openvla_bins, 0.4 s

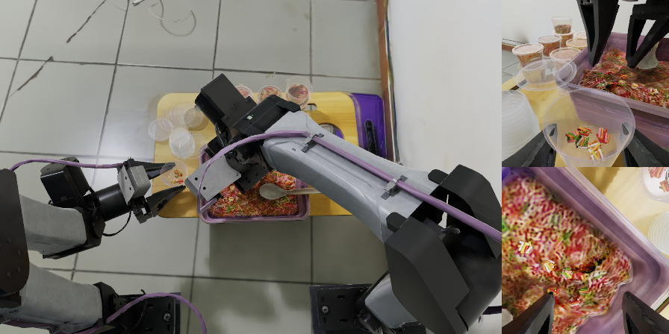R -38 1 668, -26 23 94, -65 -76 0, 48. L -148 21 674, 88 -36 29, 44 86 -27, 44. Camera 727, 2 -30 -95

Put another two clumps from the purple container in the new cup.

128 128 128 128 128 128 139 128 128 128 128 128 128 122
